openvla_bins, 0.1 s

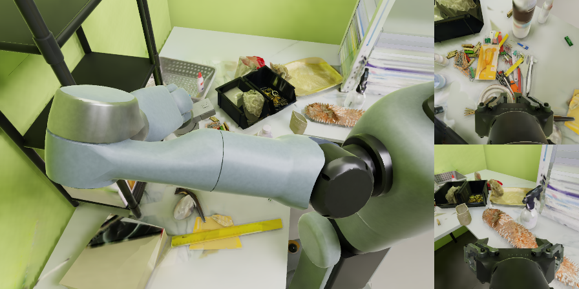R 597 -87 1002, -45 -20 87, 84 -41 35, 103. L -47 39 955, 20 46 87, 41 77 -50, 17. Camera 875, 0 -60 -80

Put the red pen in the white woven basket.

128 128 128 128 128 128 255 128 131 129 130 130 128 47
